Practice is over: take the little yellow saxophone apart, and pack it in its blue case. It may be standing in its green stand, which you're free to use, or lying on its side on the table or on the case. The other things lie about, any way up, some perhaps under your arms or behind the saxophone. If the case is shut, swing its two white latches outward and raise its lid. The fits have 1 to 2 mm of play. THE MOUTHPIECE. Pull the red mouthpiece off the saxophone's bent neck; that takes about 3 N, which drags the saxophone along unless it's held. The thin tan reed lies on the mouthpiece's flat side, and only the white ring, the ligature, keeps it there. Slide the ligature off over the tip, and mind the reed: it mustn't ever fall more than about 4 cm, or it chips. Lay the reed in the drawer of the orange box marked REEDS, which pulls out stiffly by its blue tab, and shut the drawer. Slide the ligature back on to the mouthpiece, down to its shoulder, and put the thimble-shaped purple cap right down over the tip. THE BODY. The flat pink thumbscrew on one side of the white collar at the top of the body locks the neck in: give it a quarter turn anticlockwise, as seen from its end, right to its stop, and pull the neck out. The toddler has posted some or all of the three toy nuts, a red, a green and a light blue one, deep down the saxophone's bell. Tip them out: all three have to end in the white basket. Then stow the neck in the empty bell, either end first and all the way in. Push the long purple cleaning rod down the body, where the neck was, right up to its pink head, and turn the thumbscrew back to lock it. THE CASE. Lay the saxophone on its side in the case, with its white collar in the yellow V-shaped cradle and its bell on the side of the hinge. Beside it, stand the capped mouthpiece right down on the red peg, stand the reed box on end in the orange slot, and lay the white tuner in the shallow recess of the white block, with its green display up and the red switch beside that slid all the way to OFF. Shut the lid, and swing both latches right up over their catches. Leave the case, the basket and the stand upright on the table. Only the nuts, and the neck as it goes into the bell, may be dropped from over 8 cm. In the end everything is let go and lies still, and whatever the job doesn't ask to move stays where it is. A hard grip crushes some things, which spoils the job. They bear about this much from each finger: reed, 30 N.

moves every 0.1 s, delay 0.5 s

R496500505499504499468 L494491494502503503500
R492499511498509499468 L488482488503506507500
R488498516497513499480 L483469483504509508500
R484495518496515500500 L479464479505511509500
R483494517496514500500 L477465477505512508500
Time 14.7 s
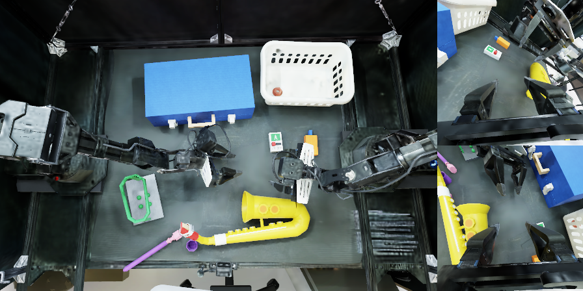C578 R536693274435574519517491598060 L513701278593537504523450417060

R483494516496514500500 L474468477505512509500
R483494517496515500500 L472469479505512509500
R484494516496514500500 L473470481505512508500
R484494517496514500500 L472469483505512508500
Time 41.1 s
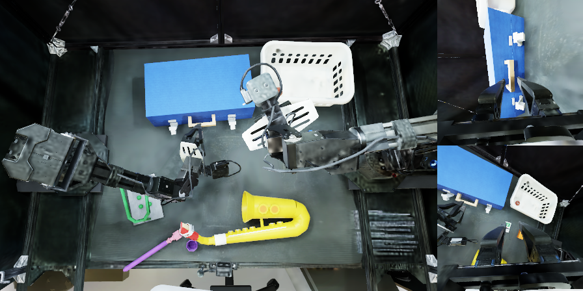C578 R531654304501580560589472537028 L484699308527539588502591459028

L502504506
L501503504
L501502501
L500502501
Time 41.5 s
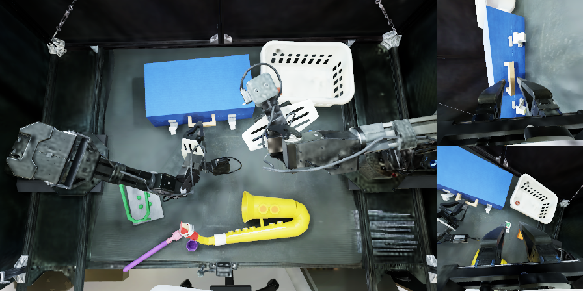C578 R531654304501580560589472537028 L484700311528539588502591458028

L500502501
L499502501
hold
hold
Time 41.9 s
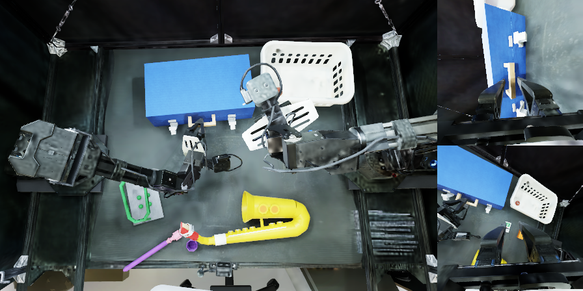C578 R531654304501580560589472537028 L485701313528540587502591458028

hold
L500501500499500499494
L500501501499500500494
L500500501500500500491
L500499500500500500494
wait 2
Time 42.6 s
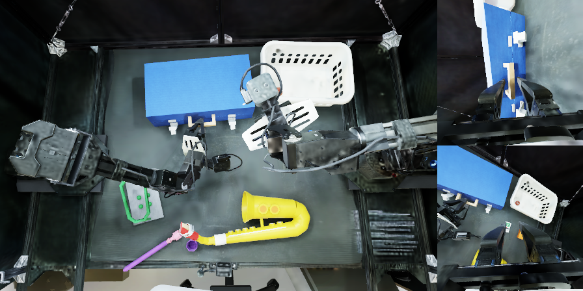C578 R531654304501580560589472537028 L485701313528540587502591458027

hold
hold
L500488501498500500500
L499478504496500500500
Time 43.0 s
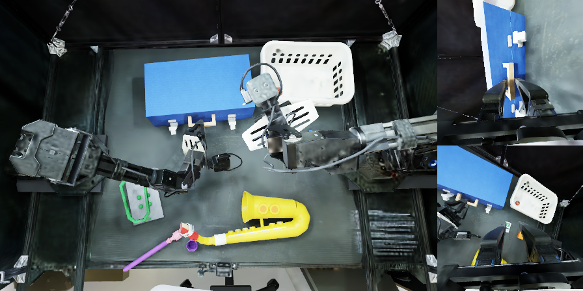C578 R531654304501580560589472537028 L485701313528541587502590457018

L499462509492499498500
L498453514490499497500
L498449520490499497500
L498449524489499497500
L499451528486499496500
L500452531484499495500
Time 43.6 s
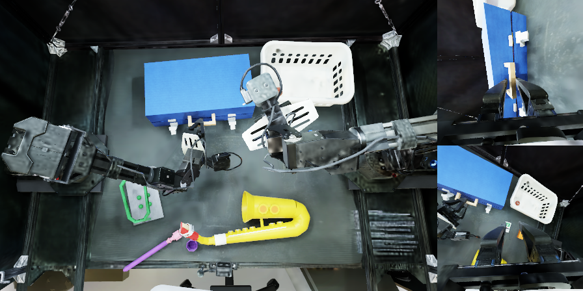C578 R531654304501580560589472537028 L485698314528543586500589455017

L501455535481499494500
L502457537480499494500
L502461540479499494500
L502463542479499493500
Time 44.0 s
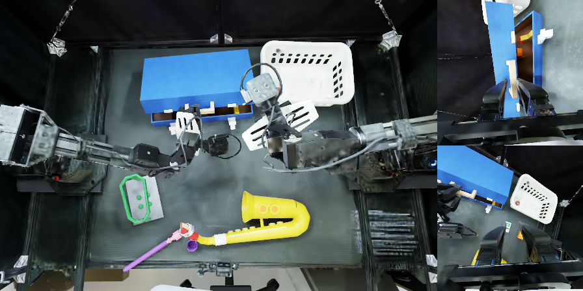C578 R531654304501580560589472537028 L483683320527553580500583445017

L503468542480499493500
L504472541481499493500
L505477532486499494500
L505485532486499495500
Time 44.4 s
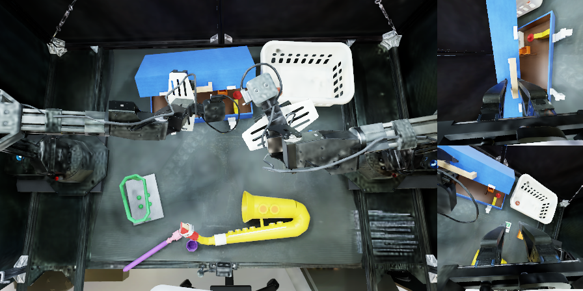C578 R531654304501580560589472537028 L481672330526567569501571430017

L506488534485500496500
L505490532487500496500
L504492534487499496500
L505493531488500495500
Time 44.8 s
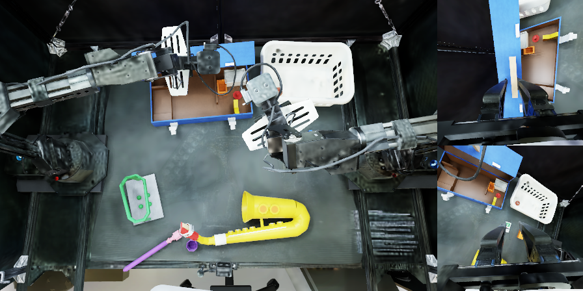C578 R531654304501580560589472537028 L479663344528581551503552415017

L506495528489500496500
L505495525491499496500
L506495519493500497500
L506495515495501496500
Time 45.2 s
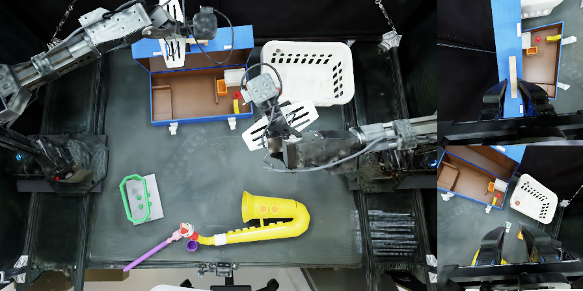C578 R531654304501580560589472537028 L478660357530589535505535406017

L506495513496501496500
L506495510498500497500
L506495509498500497500
L507495509498501497500
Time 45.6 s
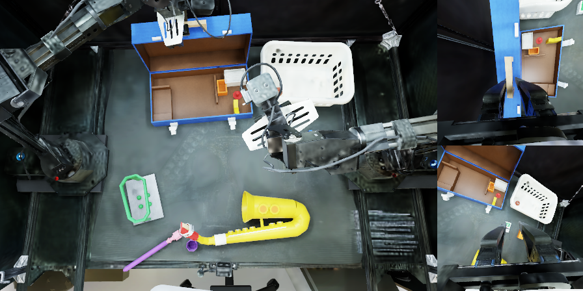C578 R531654304501580560589472537028 L477661366531592523507522403017

L506496510498501497500
L505495510498501497500
L505495508498501497500
L505495506499500497500
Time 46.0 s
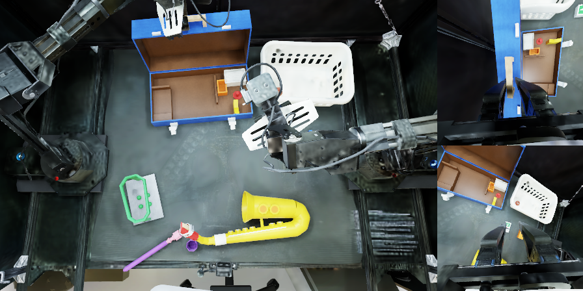C578 R531654304501580560589472537028 L477661369531593518507516402017

L506494504
L506494503
L506494502501501497500
L506494501501501497500
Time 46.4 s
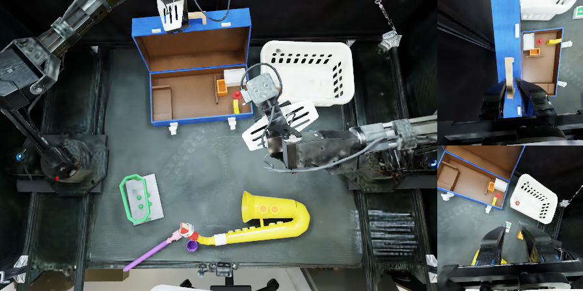C578 R531654304501580560589472537028 L477662372532594514507512401017

L506494501501501497500
L505495502
L503496502
L502497501
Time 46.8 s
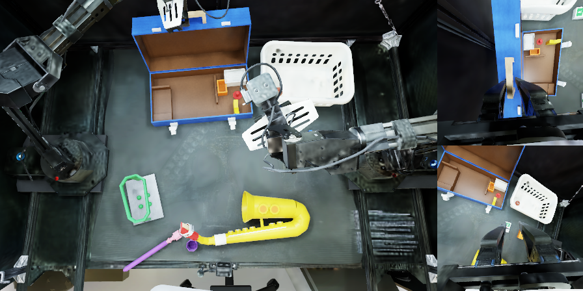C578 R531654304501580560589472537028 L477662372532594513507511401017

hold
hold
hold
hold
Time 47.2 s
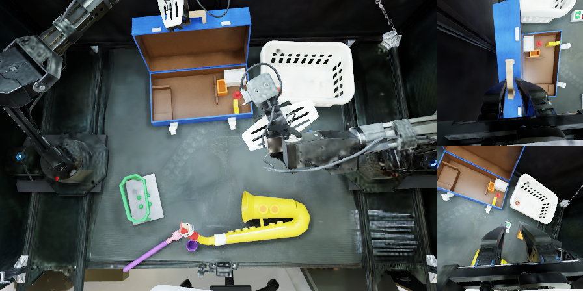C578 R531654304501580560589472537028 L478661373534593513507512401017

R497506488499497499519 L500500500500500500513
R495512475497492498519 L500501500500500500513
R493518465496488496511 L500501500500500500508
R492522459496487495500
R493523459496487494500
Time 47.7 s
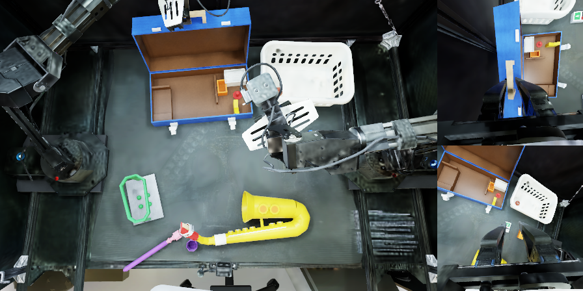C578 R531654304501580560589472537028 L479660373535593514507512401017

R497516473497491496500
R497516473497490496500 L497494499
R496519469497489495500 L495489498
R494522461496487495500 L493482497
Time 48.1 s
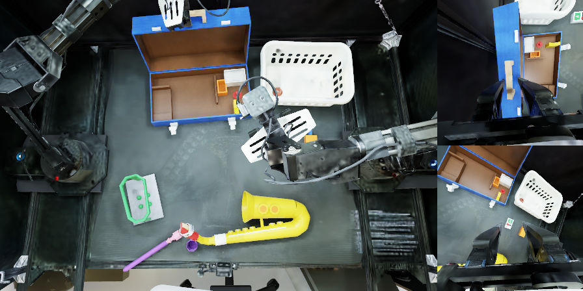C578 R529657296497582557585472545046 L479660373535593514507512401029

R497517471497491496500 L494484498
R497516472497491496500 L494481498
R496518470496489496500 L493476497
R493521463495487495500 L492473496
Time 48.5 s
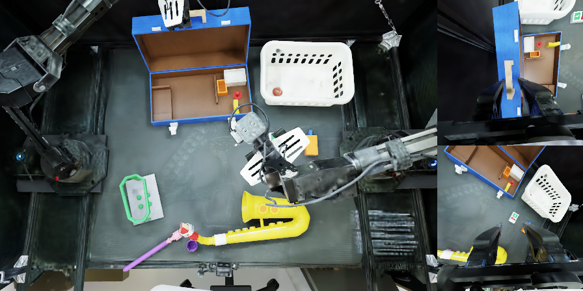C578 R527662286494584553578470556046 L478660373534593513507512401030

R493521458495485495500 L494478497
R492520458495485496500 L496485498
R492518460495486496500 L497489499
R492518460494486496500 L498490499
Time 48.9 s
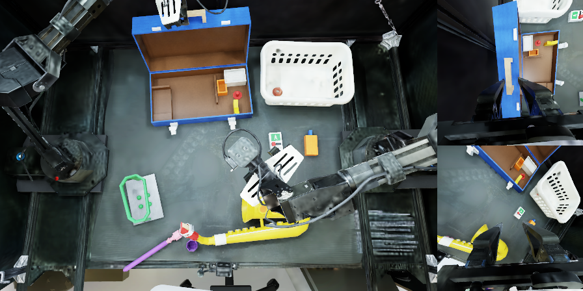C578 R526668276492587549569469566046 L477657372533593512506511401030

R492519460494486496500 L498491499
R493517463494487497500 L498491499
R493517462494486496500 L498493499
R493518461494484496500 L498496500
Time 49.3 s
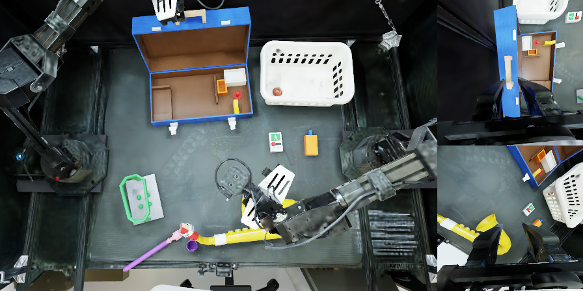C578 R524675263490590543554469578046 L476654372534593513506511401030

R494515466494487496500
R494516465494486496500
R494517466494485496500
R494513471494487497500
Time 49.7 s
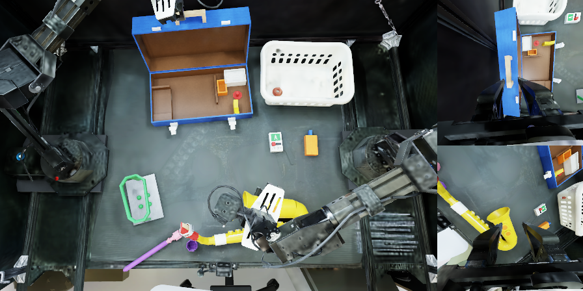C578 R522682251489593536539471587046 L475652371534593513506512401030

R496511473494488497500
R496509476494489497500
R496510479495490497500
R497508481495491498500
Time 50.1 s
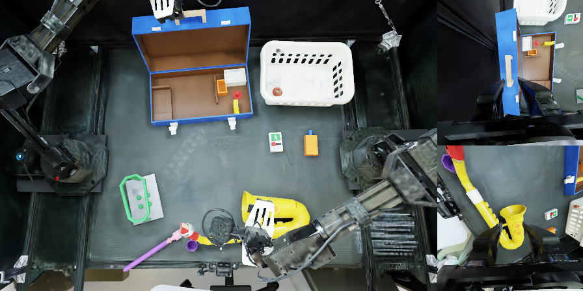C578 R520688241489595529522474594046 L475651371535593514507512401030

R498506484496492499500
R498504486497493499500
R499504488497495499500
R499504488496495499500
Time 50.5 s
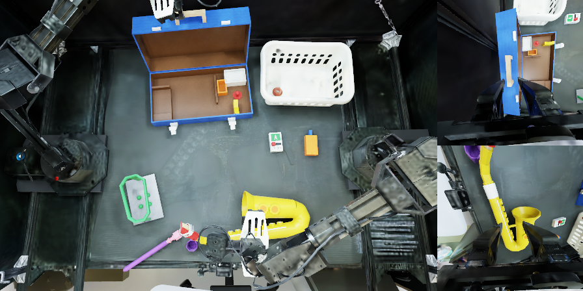C578 R518693234490597523508478597046 L475651371535593514507512401030

R499503489496495499500
R498503489497495499500
R498501491497497500500
R499499493
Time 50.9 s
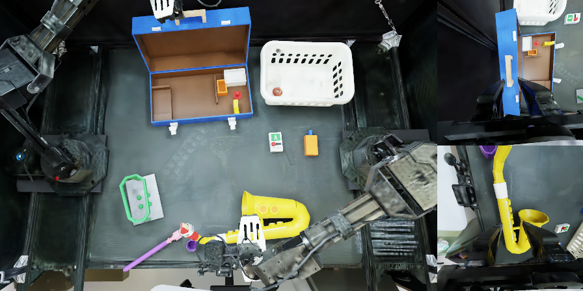C578 R517697230491598518497481598046 L475651371535593514507512401030

R499497495
R500497496
R499497496
R500497496
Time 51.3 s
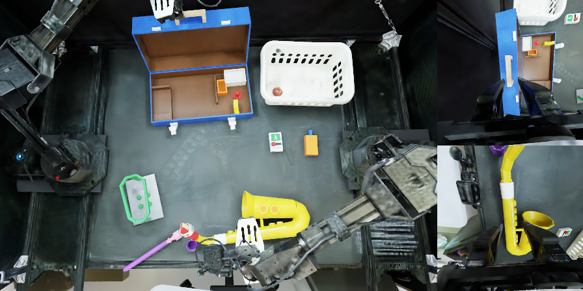C578 R517699228492598516492484598046 L475651371535593514507512401030

R500497497
R500497497
R500497498
R500497498
R500497498
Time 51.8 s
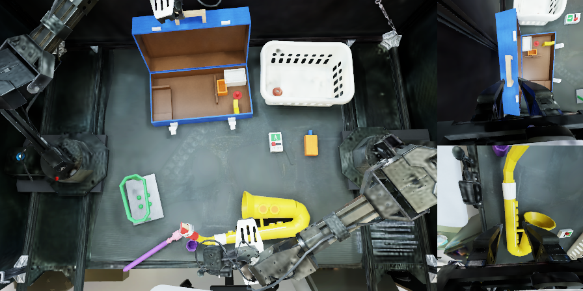C578 R517699227492599515491485598046 L475651371535593514507512401030

R500498499
R500498499
R500498500
R500498500
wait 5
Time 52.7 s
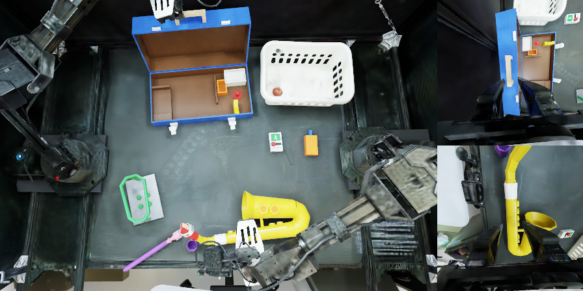C578 R517699226492599514491486599046 L475651371535593514507512401030

hold
R499509502501499501500
R497516505502498502500
R498520506503498502500
R501520506503498500500
R502520505503499499500
R503521505502500498500
R504521505502500497500
